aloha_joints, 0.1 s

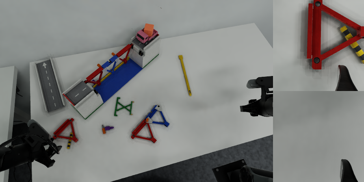R joints -26 68 -35 -4 41 -11, 211 -412 121, 29 -20 -94, -23 -96 14, 29. L joints 26 93 -42 -44 48 111, 278 311 61, 24 -41 -88, -81 -59 5, 38. Camera 98 54 740, 41 -11 -90, -26 -97 0
[0.456, 1.630, -0.728, -0.767, 0.840, 1.933, 0.38, -0.446, 1.194, -0.617, -0.067, 0.718, -0.195, 0.29]

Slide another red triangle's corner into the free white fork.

[0.456, 1.630, -0.728, -0.767, 0.840, 1.933, 0.37, -0.470, 1.133, -0.585, 0.003, 0.701, -0.142, 0.30]
